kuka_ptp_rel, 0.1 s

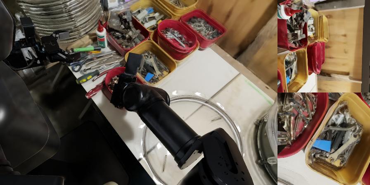R joints -67 -36 101 -116 -109 29 -60, 356 -16 89, 41 21 -89, 57 -82 7, 12. L joints 71 11 7 -152 10 4 -1, 261 231 222, 96 -12 -24, -12 -99 1, 107. Camera 167 -280 761, 26 34 -90, 80 -60 0

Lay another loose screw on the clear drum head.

R: PTP_REL {A1 0.32, A2 0.44, A3 0.22, A4 0.90, A5 0.60, A6 -0.17, A7 0.55}
R: GRIP(11.3)
L: GRIP(105.9)
